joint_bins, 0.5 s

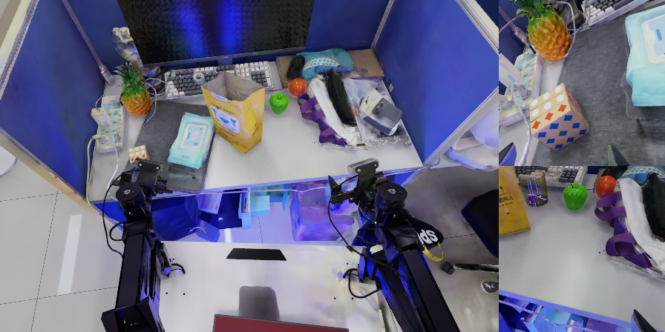R joints 10 23 19 -15 -11 -4, 245 -227 180, 87 34 -35, 36 -93 -2, 84. L joints 18 35 6 12 7 29, 272 370 131, 93 19 -31, 4 -90 -43, 56. Camera -167 28 949, 49 2 -87, 3 -100 -1

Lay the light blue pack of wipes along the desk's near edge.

128 128 128 128 128 128 246 116 123 143 99 136 195 149
